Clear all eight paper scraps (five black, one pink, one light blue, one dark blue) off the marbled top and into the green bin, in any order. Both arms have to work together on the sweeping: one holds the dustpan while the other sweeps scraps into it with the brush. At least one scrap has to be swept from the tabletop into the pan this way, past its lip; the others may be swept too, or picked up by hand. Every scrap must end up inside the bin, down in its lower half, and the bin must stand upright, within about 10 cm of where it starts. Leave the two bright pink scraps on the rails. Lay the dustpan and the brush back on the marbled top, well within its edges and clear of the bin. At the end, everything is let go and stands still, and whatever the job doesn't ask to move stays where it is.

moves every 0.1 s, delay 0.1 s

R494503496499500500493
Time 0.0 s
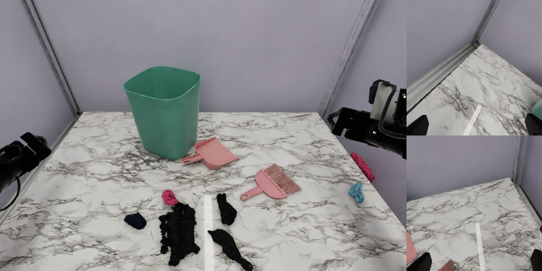C540 R598581368498540592597522492095 L387594351470537588579458545094

R488506492498499500493
R479510483494498500500
R472512476490497499500
R470511471488497499500
R470512469487497498500
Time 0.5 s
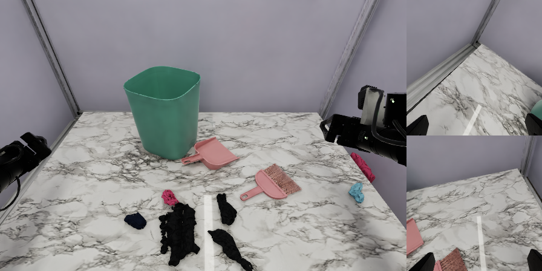C540 R590585364494546589598521496088 L387594351470537588579458545094

R472511470487496498500
R473507471488496498500
R473504472490495498500
R473503472490494498500
R472504471491494498500
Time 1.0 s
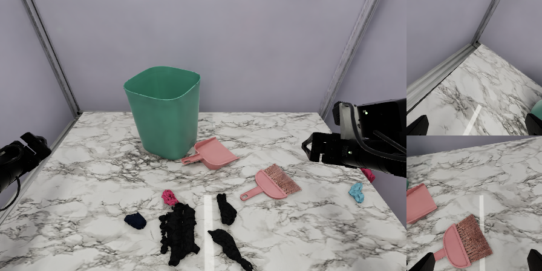C540 R576593352486562577598518504088 L387594351470537588579458545094

R472503472491493498500
R472504472491493498500
R472504473491493498500
R471506474491493498500
R470509474491492497500
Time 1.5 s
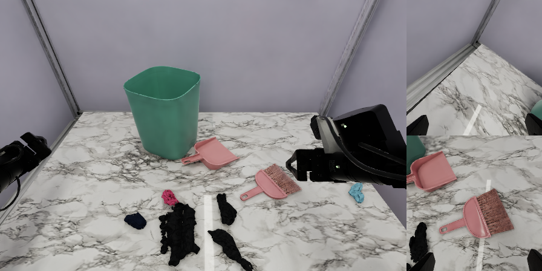C540 R564596342478570567597516515088 L387594351470537588579458545094

R471509474491492496500
R471507474491492495500
R470506475492493495500
R470506475492493494500
R471507474493493493500
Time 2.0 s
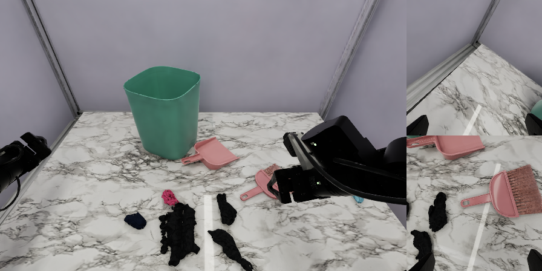C540 R549602329471581552594514530088 L387594351470537588579458545094

R471507475493493493500
R471507476494493492500
R471508476495494492500
R471510476496494491500
R471512476497494491500
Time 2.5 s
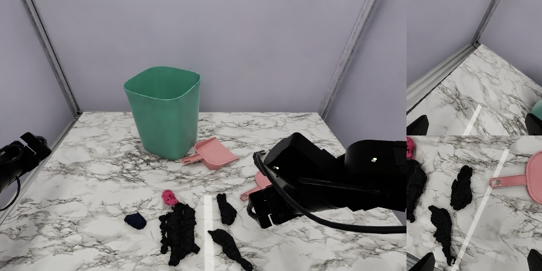C540 R537607320472587540591510541088 L387594351470537588579458545094

R473514477498494491500
R474516479498495491500
R477521482499496492500
R479524485500497493500
R486526492501499495500
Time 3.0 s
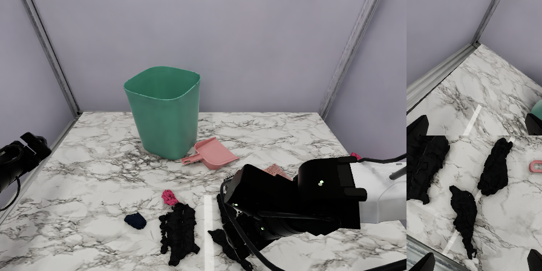C540 R524616308479593531585502552088 L387594351470537588579458545094

R488525499
R490525505503502501500
R494529506503502501500
R495531505503502501500
R495527505503501501500
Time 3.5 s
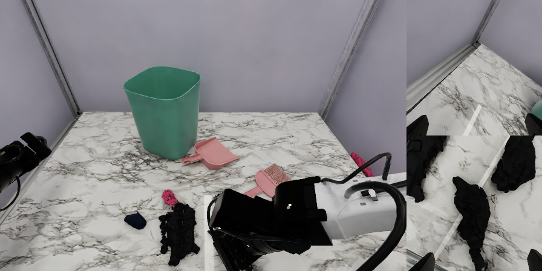C540 R521627306483594529585499553088 L387594351470537588579458545094

R495518505504501502500
R494513505504501502500
R495511505503501502500
R496512505503501501500
R499510504
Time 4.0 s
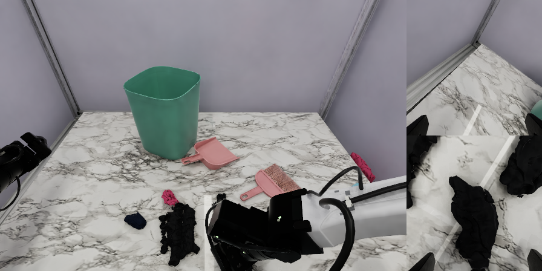C540 R520634306481594530585500553088 L387594351470537588579458545094

R500509504
R500509503
R500510503
R501511503502501499500
R501510503502501499500
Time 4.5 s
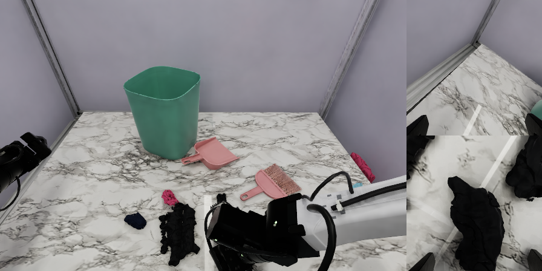C540 R519637307480593530585501553088 L387594351470537588579458545094

R501507503
R502507503502501498500
R503507502502501498500
R504507502501501497500
R504507501501501497500
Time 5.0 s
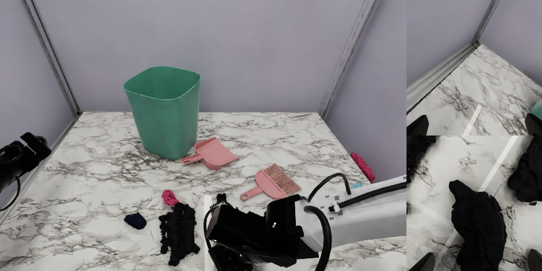C540 R519638307479593531585501553088 L387594351470537588579458545094

R504507501501501497500
R504507501
R504507501
R504507500
R505507500
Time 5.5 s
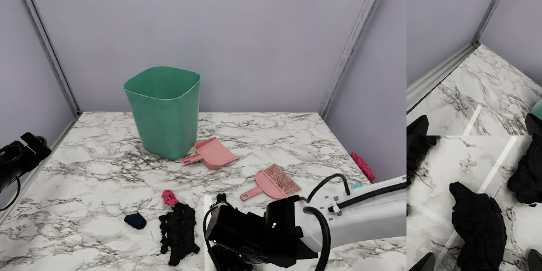C540 R518638308479592532585501553088 L387594351470537588579458545094

R505507500
R505507499
R506507499
R506507499500500497460 L507502498499503502492
R506507499500500497460 L513504497498506503492
R507507499499500497460 L521506495495512507494
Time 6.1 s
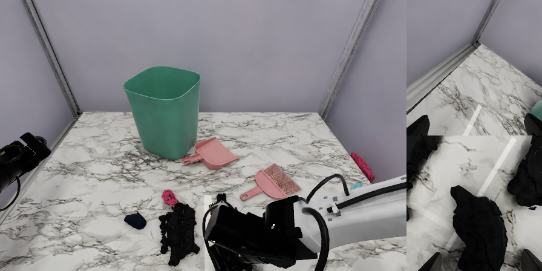C540 R518638308478592534585501552062 L388594351470537588579458544089

R509507497498500496460 L526507493493517510500
R509507496498500496460 L527508492491521513500
R509507495497499496468 L527509492491524515500
R510507495497499496468 L528510492491526516500
R510507496497500496468 L530509492491527516500
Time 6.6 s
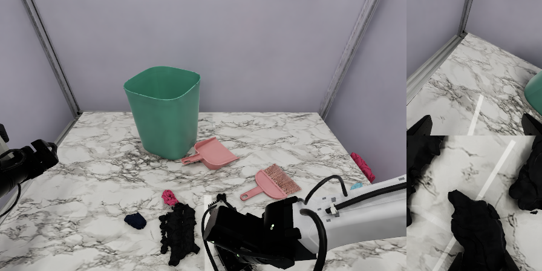C540 R517638309478591535585501552033 L396596349484540590590469530087

R509497495497499496490 L531508491492528515500
R509487495497499496490 L532507490493529515500
R508472495497499496490 L531503491495527514500
R507457495497499497490 L529499491496526513500
R503448496 L526497493498523511500
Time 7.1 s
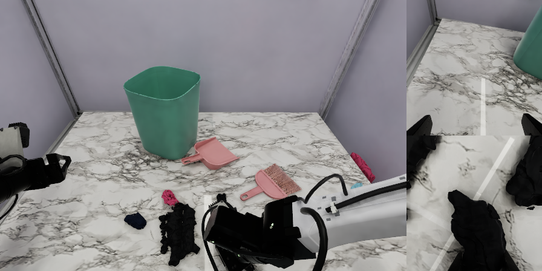C540 R519637308482593533585498552033 L405600346504548588599485504087

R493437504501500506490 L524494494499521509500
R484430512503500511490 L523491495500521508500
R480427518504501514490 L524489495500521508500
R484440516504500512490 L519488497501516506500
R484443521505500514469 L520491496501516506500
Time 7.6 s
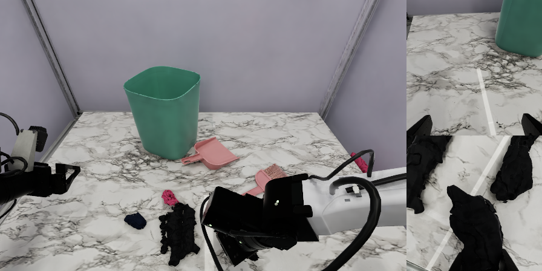C540 R519625309484593532586497551016 L412602343518553583598495482087

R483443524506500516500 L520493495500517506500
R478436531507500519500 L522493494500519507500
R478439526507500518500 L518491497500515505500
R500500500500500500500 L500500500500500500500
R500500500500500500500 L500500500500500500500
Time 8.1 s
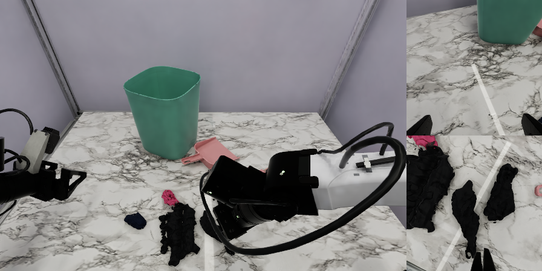C540 R516616317479591535587501548000 L417602341528557578594500467087

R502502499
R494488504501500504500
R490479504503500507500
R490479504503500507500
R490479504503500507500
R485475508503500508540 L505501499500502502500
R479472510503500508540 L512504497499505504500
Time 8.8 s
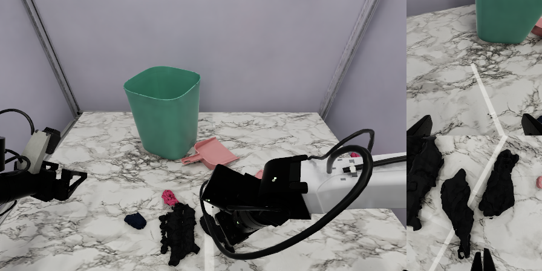C540 R519622316485593533587497549004 L418602341528557577594499467087

R472474514502501508540 L519507495498512507500
R471482515501501506521 L523508493496518510500
R473498515500501503516 L522508493495522512500
R477510514499501502507 L523504493495525513500
R481514512 L525498493497528512500
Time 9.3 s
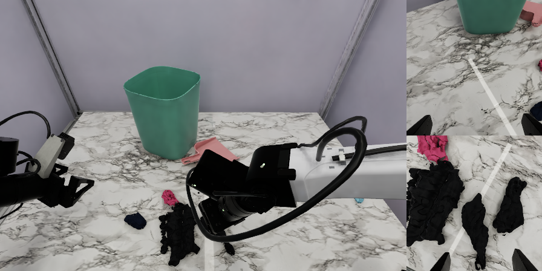C540 R509617320480592535588501548058 L423606339533563570588506453087

R481513512500501504500 L526496492497530511500
R482504510502501506500 L527494489498531509500
R483496509502500507500 L528495489497532508500
R486491508502500507500 L529497487496533507500
R488490507502500507500 L530498485495533507500
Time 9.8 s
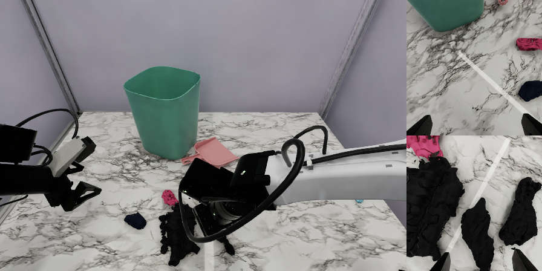C540 R507624321483593534588499548058 L430607337543572554568513428087

R489490506502500506500 L530498485495532507500
R490491506502500506500 L529498484495532508500
R491491505501500505500 L527499484495531508500
R493492504501500504500 L525500484494531509500
R495493503 L523502484494530509500
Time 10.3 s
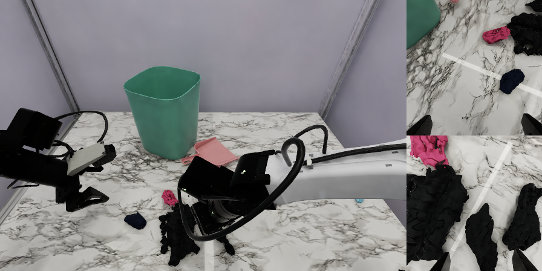C540 R505623322480592535588502547058 L440608335550580534538514409087

R497495501 L522502484494530509500
R499497500 L520503483494530509500
R500498500 L519503483494531509500
L518504482493531508500
L517506482493531508500
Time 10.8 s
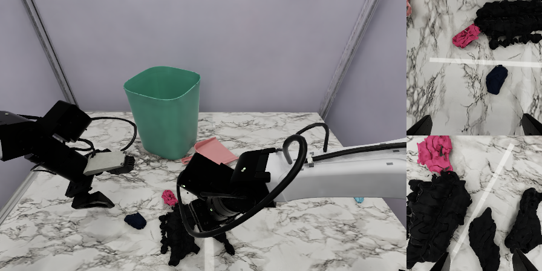C540 R504622323478591535588503547058 L447610332546588513504512401087

L517508480492530508500
L517509480492531507500
L515516480492530507500
L513522481492529506500
L508527483493521504500
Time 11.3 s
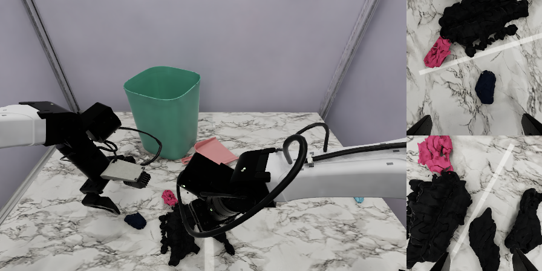C540 R504622323478591535588503548058 L454616329538592493470506405087

L505528487495514503500
L503527492497508501500
L501531493497505500500
L501533493497504500500
L501530494497503500500
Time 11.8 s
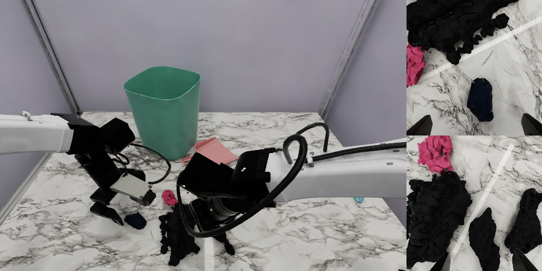C540 R504622323478591535588503548058 L456626327534593486457502410087

L502520495498502499500
L502516496
L502514495498502500500
L501515493497502500500
L500512492496502501500
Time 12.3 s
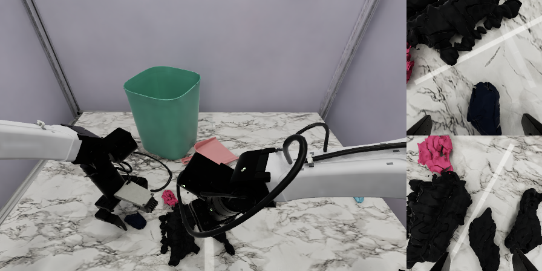C540 R504622323478591535588503548058 L456633328535593487456503410087

L499512490496502501500
L499511491496502501500
L499512490496502501500
L499512490495502501500
L499512490495502501500
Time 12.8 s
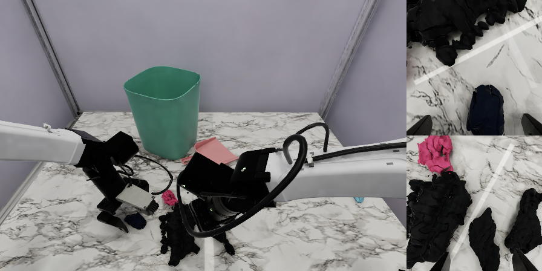C540 R504622323478591535588503548058 L456636328534593487456503410087

L499509490495502501500
L499507490496502501500
L498506489496502501500
L498506489495502501500
L498506489496502501500
L498506489495502501500
L498506489496502501500
L498506489496502501500
L498506489496502501500
L498506489495502501500
L498506489496502501500
L498506489495502501500
L498506489496502501500
R501513499499500499500 L498506489495502501460
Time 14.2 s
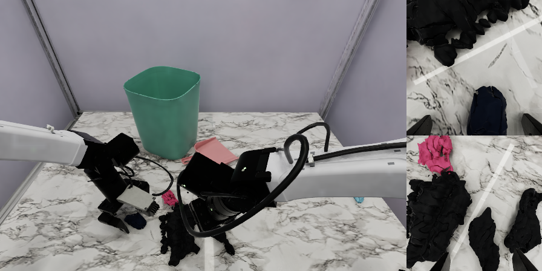C540 R504622323478591535588503548058 L456637329534593486456503410087

R503525499499500497500 L498506489495502501460
R504537498498500496500 L499506490496502501460
R505548498498500495500 L499505491496502501460
R506553498498500494500 L499505492497501501460
R505553498498500494500 L499504494497501501475
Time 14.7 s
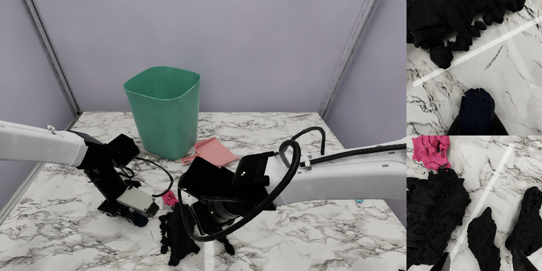C540 R505626323478591535588503548058 L456638328535593485456502410025

R504544499498500495500 L498504494497501501475
R503535499498500496500 L498504494497501501475
R503528499499500497500 L498494495
R504525498499500496500 L498485495497500501490
R505525498498500496500 L499470496497500501490
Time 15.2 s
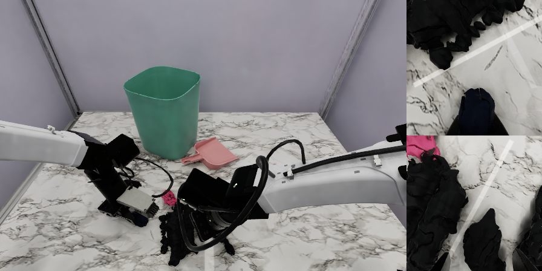C540 R505633323480592534588501548058 L456638327535593485455502411026

R506525498498500496500 L499455497
R506524498498500496500 L501447501
R506524497498500496500 L503441507502497498490
R506522497498500496500 L503440511503493497490
R504514497499500497500 L502441514503491496490
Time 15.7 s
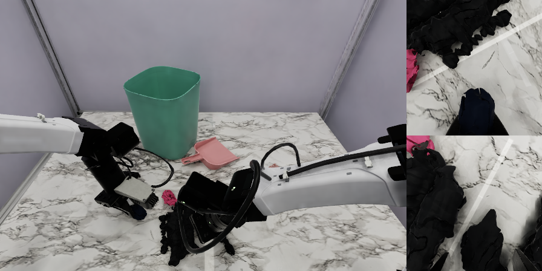C540 R505636323482593533588500547058 L457627328534593483454500411026

R501505499 L502442520503486494490
R502505499 L502443524504482493490
R502504498 L501449524503481493490
R503504498 L502449526504480491490
R503504498 L503447528504480489490
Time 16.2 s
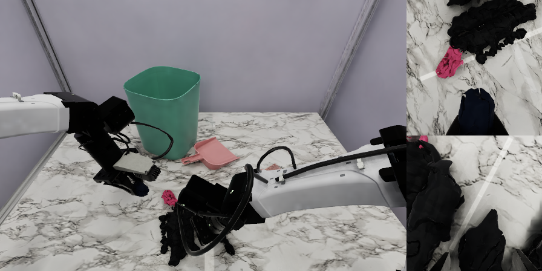C540 R505638323482592533588500547058 L459613336539592492466507406026

R503504498 L502451525504481489490
R503504498 L503447528505481488490
R503504498 L503445528506480488490
R503504498 L504446527506482488490
R503504498 L503443529506481487490
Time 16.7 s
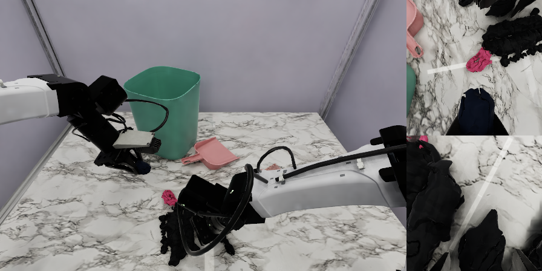C540 R505638323482592533588500547058 L460603346546589503485511402025

R503504498 L502442530507481486490
R503504498 L502442530507482486490
R503504498 L503440531507482486490
R503504498 L503438532507482486490
R503504498 L504439532507483486490
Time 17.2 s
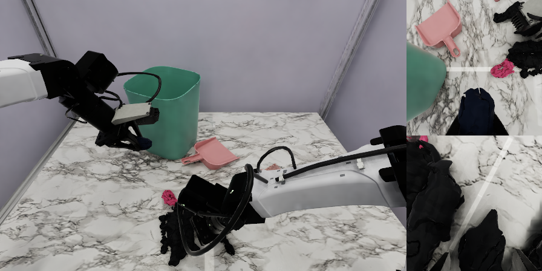C540 R505638323482592533588500547058 L461590355552584517505517402025

R503504498 L503443532505482486490
R503504498 L502448532504482486490
R503504498 L502451532503483487490
R503504498 L502448533503482487490
R503504498 L502445535504481486490
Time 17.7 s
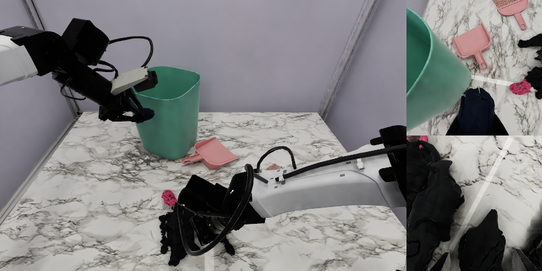C540 R505638323482592533588500547058 L463575366558576531524521405025

R503504498 L500450532503482487490
R503504498 L499454533502479488490
R503504498 L498455537502477488490
R503504498 L497462532502480490490
R503504498 L497467533501478489490
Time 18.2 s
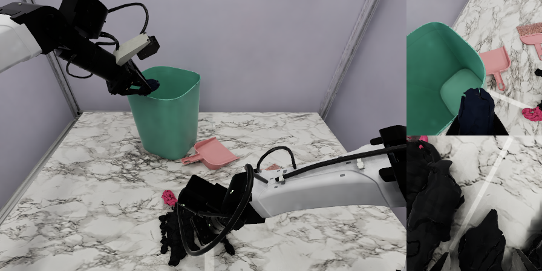C540 R505638323482592533588500547058 L466562378560568543543519412025

R503504498 L498470534500477489490
R503504498 L500472540501474488490
R503504498 L501475543501472487490
R503504498 L500484541501472487490
R503504498 L503485542502471486490
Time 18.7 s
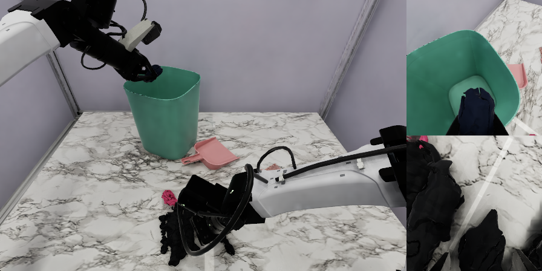C540 R505638323482592533588500547058 L467560391553565555565511424025

R503504498 L503488542504472486490
R503504498 L503489542506473486490
R503504498 L501484532507479488490
R503504498 L500485526507483489490
R503504498 L499487522507486491490
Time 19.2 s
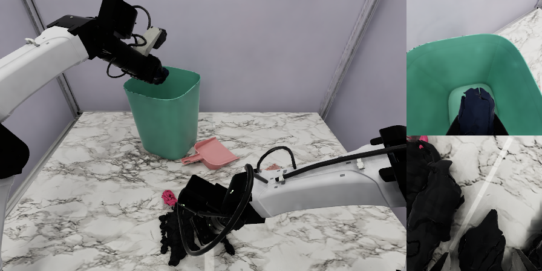C540 R505638323482592533588500547058 L470566402543564564582502443025

R503504498 L499491520507488492490
R503504498 L499493517506490493490
R503504498 L500494514505492494490
R503504498 L500490512506494495490
R503504498 L500489510506495495490
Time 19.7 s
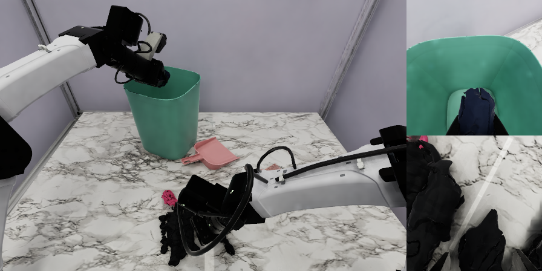C540 R505638323482592533588500547058 L470571406540562567587499450025

R503504498 L499490509506496496490
R503504498 L499488508506496496490
R503504498 L499485508507496496490
R503504498 L499483508507496496490
R503504498 L499482507507496496490
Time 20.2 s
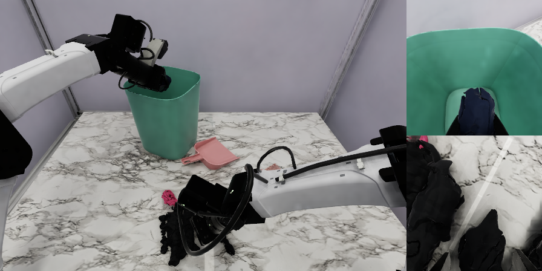C540 R505638323482592533588500547058 L471575407539563567587499451025

R503504498 L499478506507496495490
R503504498 L499477506507496495490
R503504498 L498475506507496495490
R503504498 L498474506507496496490
R503504498 L498474505507497496490
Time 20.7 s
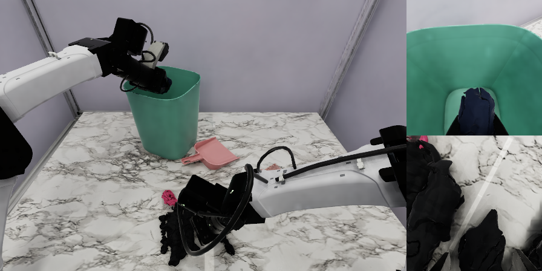C540 R505638323482592533588500547058 L471577408539563567587499451025

R503504498 L498476504506497496490
R503504498 L499477503506498496490
R503504498 L498480501505499497490
R503504498 L498482500504499498490
R503504498 L498485498
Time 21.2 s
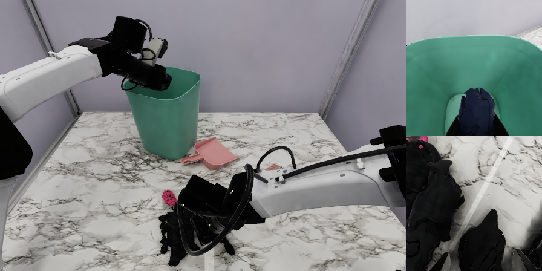C540 R505638323482592533588500547058 L471575410538560571588498453025

R503504498 L498487498
R503504498 L499491498
R503504498 L499495499
R503504498
R503504498
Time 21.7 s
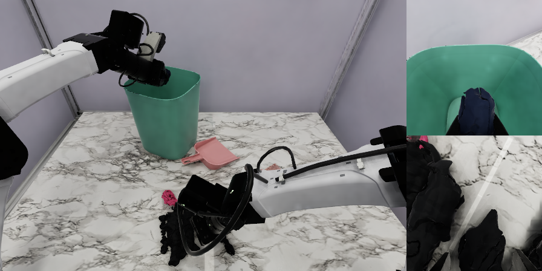C540 R505638323482592533588500547058 L471570409539557572589498454025

R503504498 L500503500
R503504498 L500502500
R503504498 L500502500
R503504498 L500503500
R503504498 L500505500
R503504498 L500506500
R503504498 L500506500
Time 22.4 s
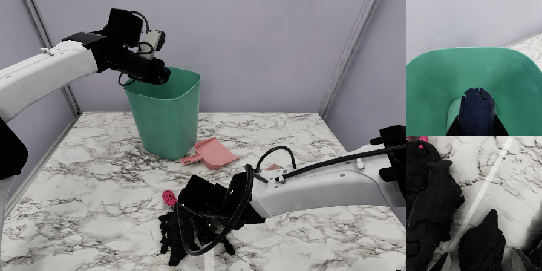C540 R505638323482592533588500547058 L471569409539556573589498454025

R503504498499500498460 L500505500498500501540
R503504498499500498460 L500505500499500501540
R504504498499500498460 L500505500499500501536
R506504498499500497464 L500506501
R506504498499500497464 L500506501
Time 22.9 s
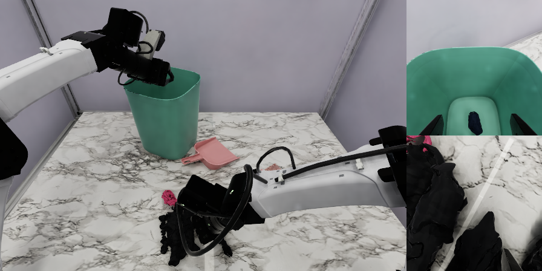C540 R504638323481592534588501547037 L471569409539557573589498454064

R506504498499500497464 L500506501
R506504498499500497490 L500506501
R506494498499500497490 L498494496499500500515
R506484498499500497490 L496482491499499498515
R506469498499500497490 L494475481498496497510
